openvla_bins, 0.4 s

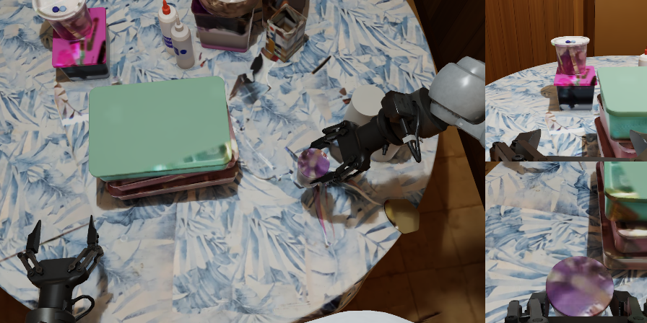R 127 12 947, -65 39 65, -21 -92 34, 56. L -309 104 890, -10 -79 60, 100 -9 4, 89. Camera 1066, 0 -36 -93

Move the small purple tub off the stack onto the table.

165 159 186 129 128 129 124 128 128 128 128 128 128 255
